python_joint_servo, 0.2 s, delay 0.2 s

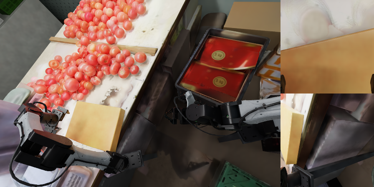R joints 72 79 36 5 10 79, 145 7 111, 41 69 -60, -1 -65 -76, 98. L joints 45 108 94 -59 -1 -10, 300 648 137, 19 22 -96, 81 -58 2, 98. Camera -7 7 728, 45 19 -87, -20 -93 -31
right.servo_j([1.259, 1.374, 0.624, 0.096, 0.178, 1.381])
right.gripper.move(0.098)
left.servo_j([0.778, 1.893, 1.642, -1.026, -0.026, -0.169])
left.gripper.move(0.098)

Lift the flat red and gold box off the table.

right.servo_j([1.388, 2.014, 0.797, 0.956, 0.319, 1.536])
left.servo_j([0.821, 2.066, 1.741, -0.963, -0.100, -0.338])
